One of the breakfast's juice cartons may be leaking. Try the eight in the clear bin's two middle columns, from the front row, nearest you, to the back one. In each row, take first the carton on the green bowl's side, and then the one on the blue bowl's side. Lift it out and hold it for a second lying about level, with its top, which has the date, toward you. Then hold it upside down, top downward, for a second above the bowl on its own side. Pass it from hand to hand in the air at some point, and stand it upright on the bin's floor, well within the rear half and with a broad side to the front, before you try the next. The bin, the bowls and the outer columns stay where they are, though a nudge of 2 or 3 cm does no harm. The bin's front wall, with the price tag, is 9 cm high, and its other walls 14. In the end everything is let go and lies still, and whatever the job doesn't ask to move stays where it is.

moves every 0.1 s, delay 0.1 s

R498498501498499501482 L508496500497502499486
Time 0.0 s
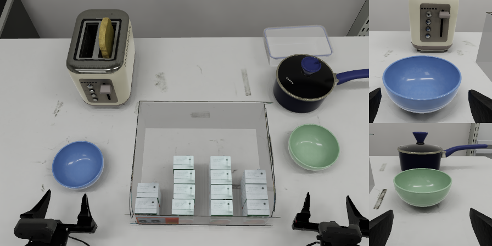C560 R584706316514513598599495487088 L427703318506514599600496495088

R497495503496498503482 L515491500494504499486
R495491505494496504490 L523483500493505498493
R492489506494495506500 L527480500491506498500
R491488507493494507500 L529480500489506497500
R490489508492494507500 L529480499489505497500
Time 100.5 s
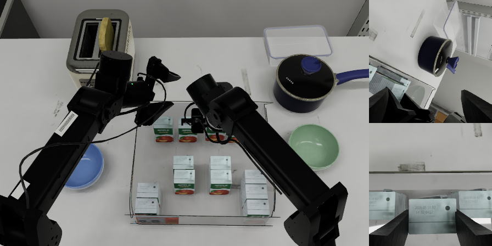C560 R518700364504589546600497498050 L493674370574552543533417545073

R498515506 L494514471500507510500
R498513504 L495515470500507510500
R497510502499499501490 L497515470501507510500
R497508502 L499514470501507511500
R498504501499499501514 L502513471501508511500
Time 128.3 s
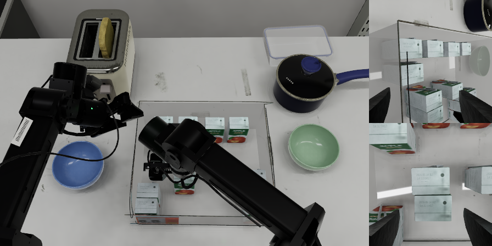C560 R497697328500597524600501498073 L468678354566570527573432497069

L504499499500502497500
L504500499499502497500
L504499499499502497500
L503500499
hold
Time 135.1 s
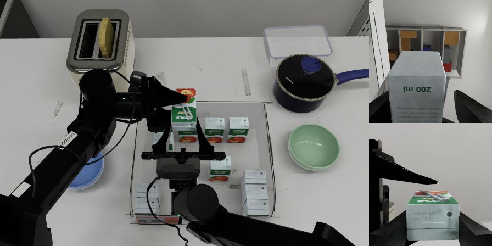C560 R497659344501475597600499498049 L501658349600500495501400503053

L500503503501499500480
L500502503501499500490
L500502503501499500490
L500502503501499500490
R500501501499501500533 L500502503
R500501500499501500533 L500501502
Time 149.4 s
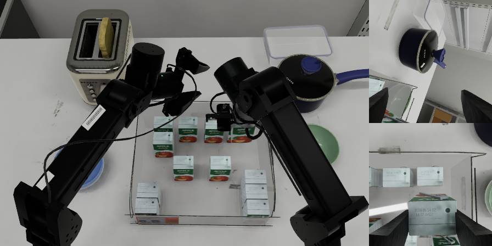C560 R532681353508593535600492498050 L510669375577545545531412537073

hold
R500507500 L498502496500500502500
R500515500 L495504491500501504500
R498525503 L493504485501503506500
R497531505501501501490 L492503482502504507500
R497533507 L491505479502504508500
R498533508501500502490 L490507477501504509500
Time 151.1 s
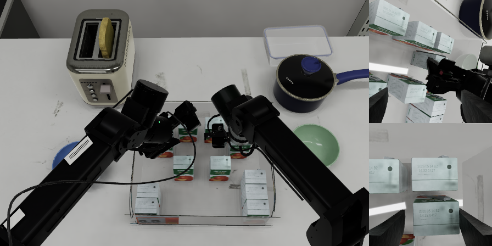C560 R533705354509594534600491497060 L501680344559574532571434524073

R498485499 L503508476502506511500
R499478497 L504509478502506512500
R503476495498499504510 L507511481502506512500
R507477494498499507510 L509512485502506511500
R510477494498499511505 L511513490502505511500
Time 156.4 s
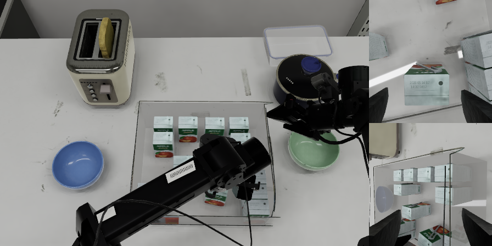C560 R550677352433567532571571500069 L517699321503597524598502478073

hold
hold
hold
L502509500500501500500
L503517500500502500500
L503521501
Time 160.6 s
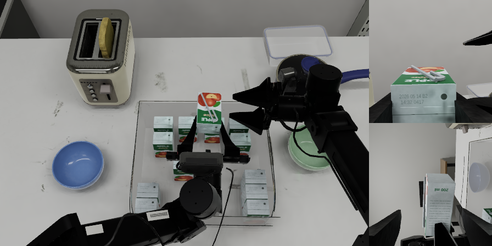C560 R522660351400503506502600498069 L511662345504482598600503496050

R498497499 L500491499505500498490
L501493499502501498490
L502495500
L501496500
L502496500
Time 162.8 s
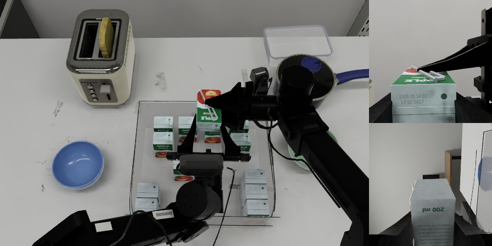C560 R508659350400500502500600497036 L510659345503476597600501497050

R500499502500501500490
R500499502500501500490
R500499502 L500500500501500500533
L500500499501500500533
L500503499499499502522
R501496499 L500507500498499503505
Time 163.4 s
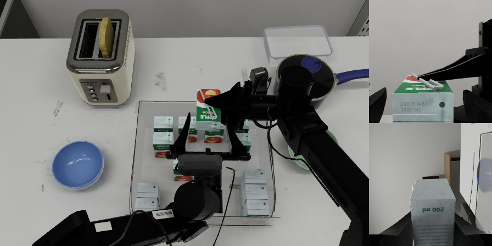C560 R508660351400501503501600496035 L510658345503474596600499496079

R505496504507500500490 L499505497495499502500
R509496509511500500490 L499504493493499502500
R514495517514503499490 L500503492492499502500
R519493522515507499490 L500506493492499502500
R525494519517509498490 L499506495492498502500
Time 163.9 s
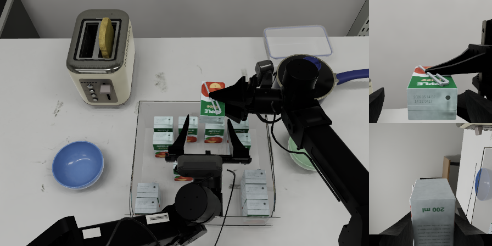C560 R511658355400500506501600508035 L510657342504480598600500496081

R530498515517509498490 L499505495493498502500
R534503508517508497490 L499505495494498502500
R536505502518508497490 L500505494494499502500
R536507498518508496490 L499504494494499501500
R535508495518507496490 L499503495494499501500
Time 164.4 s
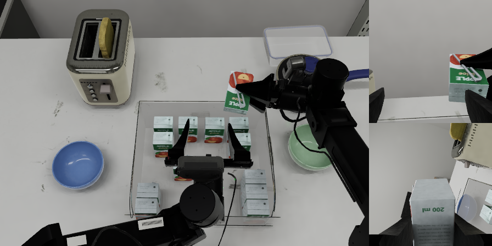C560 R527659361402501521508595532035 L510656339504488599600500496081

R534508494518507495490 L499504497496498501500
R534509493518507494490 L499505499497498502500
R534510492518507494490 L499506500498498502500
R534511492517507494490 L499505500
R533511493518508493490 L499504500
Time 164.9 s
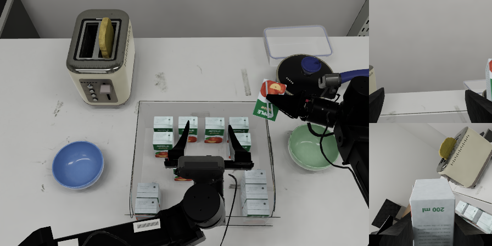C560 R545664359407502536521583552035 L510656338504492600600500496081

R533510492518508492490 L499504500
R534510493518508492490 L500503500
R534510493517508491490 L500503500
R531510493517508491490 L500502500
R528509492516508490490
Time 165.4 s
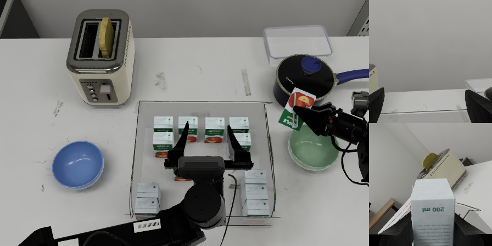C560 R562670357414502551540565565035 L510656338503493600600501497081

R524507494516508490490
R521506495516508489490
R517505497516508488490
R515504497515508488490
R512503498514507488490
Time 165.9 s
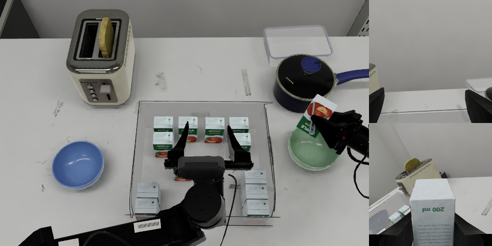C560 R573674355422502563558541570035 L510657338503493600600501498081

R510503498514507488490
R509502498513507489490
R508501498513507489490
R507501499512507489490
R507501499510506490490
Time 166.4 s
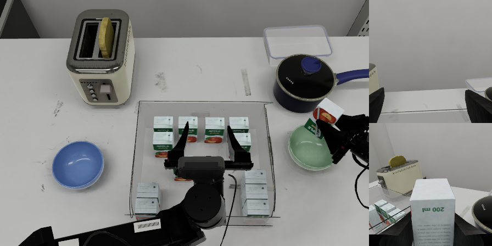C560 R577675354430501571570517569035 L510657338503493600600501498081

R507501499508505492490
R507502498507504493490
R505501498505503496490
R502500499503501498490
hold
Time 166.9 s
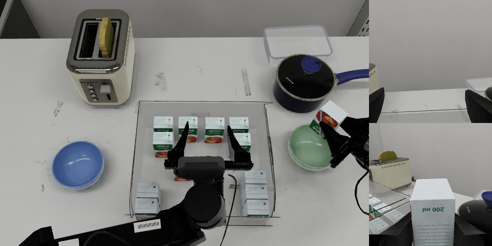C560 R580676354435501576576503565035 L510657338503493600600501498081

hold
hold
hold
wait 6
R492496500496498503490
R484493500493497506490
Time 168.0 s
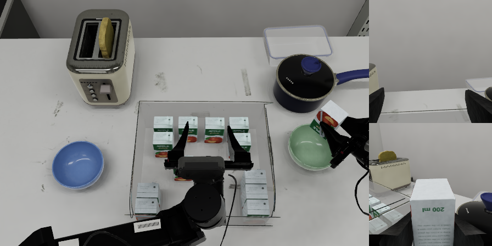C560 R580676354435500576576502565035 L510657338503493600600501498081

R473489501489495509490
R468488502486494512490
R466488502483493513490
R467489503482493513490
R466489502481494513490
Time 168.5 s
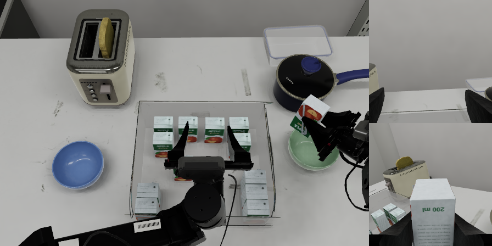C560 R566671354426503568566525571035 L510657338503493600600501498081

R465490502481494513490
R465492502480494513490
R465493502480493512490
R464494502480493511490
R464494502480494511490
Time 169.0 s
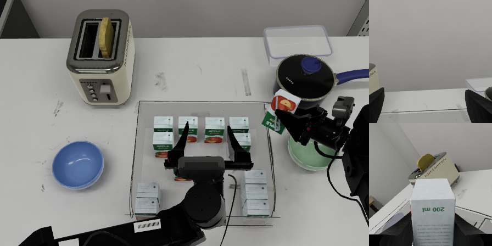C560 R548667354418507556550556566035 L510657338503493600600501498081

R464494502480494511490
R464494502480494510490
R464495501480493509490
R464495501480493509490
R466495501479494509490
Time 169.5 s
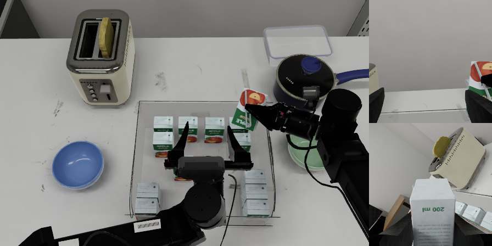C560 R530664354410509543532581550035 L510657338503493600600501498081

R467495501479494509490
R472496501479494509490
R476497501479494508490
R481495500480493508490
R483494498480492508490
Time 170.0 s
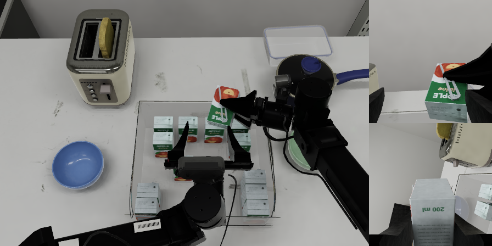C560 R516663354405509530516596523035 L510657338503493600600501498081

R486495496479492508490
R488495495479492508490
R491494495480491507490
R492494495480491507490
R493495495480491506490
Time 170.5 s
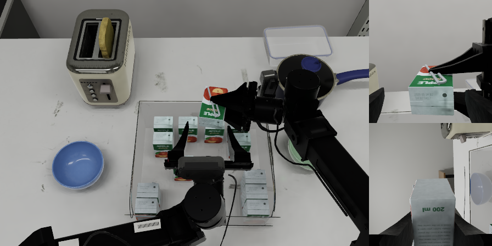C560 R511661353401505516504600491035 L510657338503493600600501498081

R492495495481491505490
R493495496483492504490
R493495495485493504490
R495497497491496503490
R497498499497498501490
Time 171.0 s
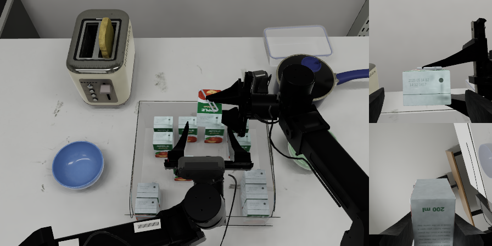C560 R508660351400501504500594466035 L510657338503493600600501498081

hold
hold
hold
hold
hold
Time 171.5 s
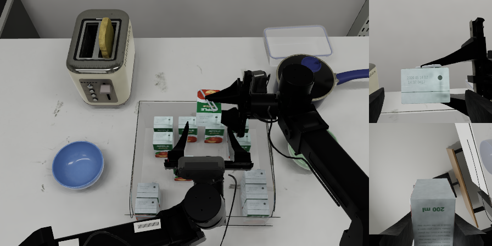C560 R508659351400501503499593464035 L510657338503493600600501498081

hold
hold
hold
L501500508
L502499516500501499500
L503498519501502499483
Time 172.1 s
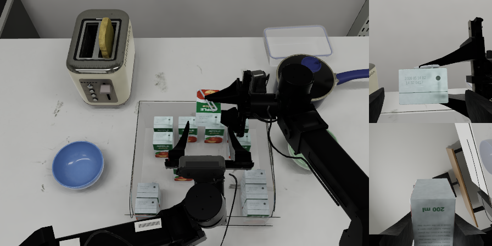C560 R508659351400501503500593464035 L510657340503493600600501497081

L503498517501502499483
L503498509500502499465
L502499503500501500473
L502498501500501500487
L502498501501501500490
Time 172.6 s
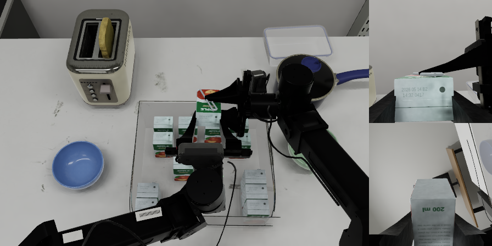C560 R508659351400501503500593464035 L510657345503493600600500497050

L502498501501501500490
L502498500501501500490
R500500499499500500539 L502498500
R500500499499500500539 L502499501
R503501500499500500527 L500498500
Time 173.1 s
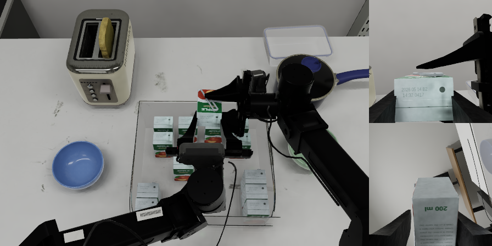C560 R508659351400500502500594465056 L511657345504493600600502496050

R506502501499501500508 L499496500
R514502501 L494499503495500498490
R521502501 L489503507490500499490
R529503501 L485512510486500500490
R533504499 L485520511483499501490
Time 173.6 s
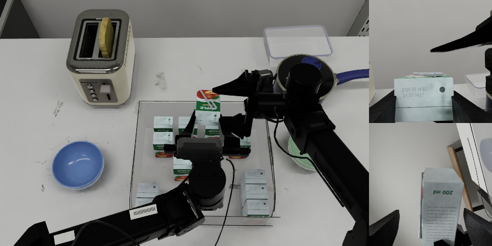C560 R513658350400500502499594465073 L509658347505501600600502495050

R530507507498505498500 L487527510480499501490
R524509514498509496500 L487529510479499501490
R514511525499511495500 L488527508479499501490
R508514532499512493500 L489524507478498501490
R500516532499512492500 L491521504478498501490
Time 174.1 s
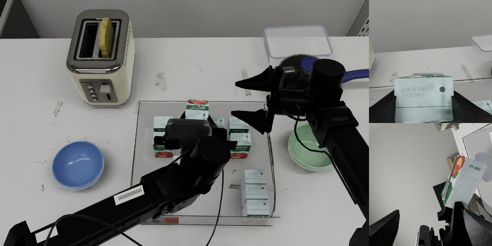C560 R524660357401504512499594465073 L504670352506533594600502493050

R496515527498511491500 L491519502478497501490
R494512522499510490500 L492516501478496501490
R494511518498510489500 L492514500478496502490
R496512516498510489500 L491512499478496502490
R497512514497510489500 L491511499478496503490
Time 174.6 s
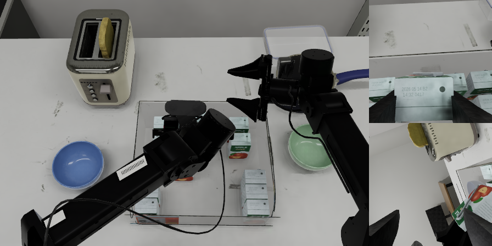C560 R521663367405517527507593465073 L503677353505565576600500493050

R498511512497510488500 L491510499479497503490
R499510510497509488500 L491511498480497503490
R500511509497508488500 L491511498482497503490
R501512510497508488500 L491511497484497504490
R500512509497506490500 L492508497491497504490
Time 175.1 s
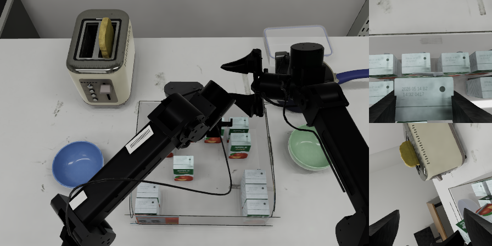C560 R519664371413533538518591462073 L503681354504586551600498496050

R500511509497505491500 L492505497496498504490
R501510506497504494500 L494500500500498503490
R503509503498503497500 L495500501
R503507502 L495502501501498503490
R503506502 L495501502501498502490
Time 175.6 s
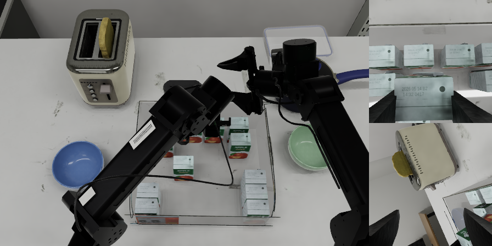C560 R519666373418540541524589460073 L501683353502589545600499497050

R503504502 L496497503
R503505502 L497498501
R502504501 L498499500
R502502501
hold
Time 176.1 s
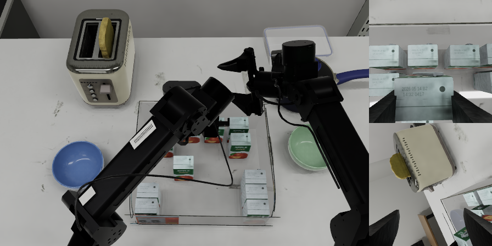C560 R519667374419541541524588459073 L500683353500589546600501498050

hold
R501502499499499498500 L499507499500500501490
R501503499498499497500 L499515498
R502506498498498496500 L500525500498500500490
R502510497497498496500 L502531503498500499490
R502512496497497495500 L503535504497501499490
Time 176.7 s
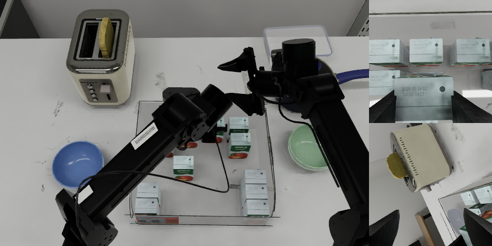C560 R519668373420544539527587458073 L499690352498589545600503499050

R503512496497497494500 L503535505497501498490
R504513495497497494500 L503530505497501498490
R504513494496497494500 L504525505497501498490
R503514494496497494500 L503519504
R503515494496497494500 L502518502
